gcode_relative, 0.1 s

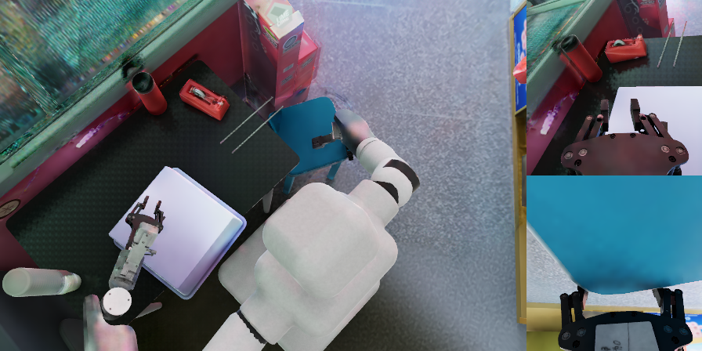R 182 -491 -337, -15 -19 -97, 78 -63 1, 70. L 377 186 239, 54 -78 -31, -83 -42 -37, 25. Camera 48 114 1316, 17 -16 -97, -69 -72 0

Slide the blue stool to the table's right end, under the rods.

T1 G91 G1 X7.6 Y7.7 Z-0.4 A0.2 B-0.2 C-0.1 S69.8
T2 G91 G1 X-14.3 Y1.9 Z-1.1 A-0.2 B-3.1 C-1.9 S38.2
